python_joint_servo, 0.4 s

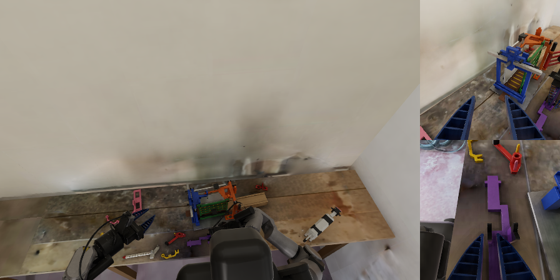R joints -24 -32 31 -122 -64 77 -128, 261 37 26, -2 70 -71, 100 3 0, 17. L joints 71 77 61 -125 -11 -38 1, 329 301 270, 67 -67 -32, -71 -71 0, 40. Camera -65 41 1203, 65 -4 -76, -9 -100 -3
right.servo_j([-0.426, -0.558, 0.538, -2.121, -1.115, 1.349, -2.237])
right.gripper.move(0.017)
left.servo_j([1.233, 1.352, 1.059, -2.181, -0.194, -0.667, 0.011])
left.gripper.move(0.040)

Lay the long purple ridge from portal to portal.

right.servo_j([-0.416, -0.560, 0.536, -2.126, -1.111, 1.339, -2.240])
right.gripper.move(0.000)
